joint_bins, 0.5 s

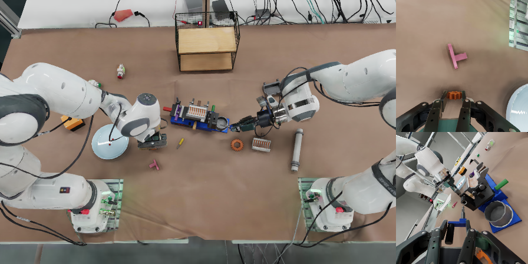R joints 18 18 11 -147 101 115 -111, 288 -114 123, -16 93 -32, 63 -15 -76, 40. L joints -1 17 -39 -151 12 149 118, 234 276 17, -26 12 -96, -18 97 17, 30. Camera -57 34 1055, 33 2 -94, -1 -100 -2

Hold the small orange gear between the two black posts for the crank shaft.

128 128 128 128 128 128 128 1 128 126 127 128 127 126 130 0
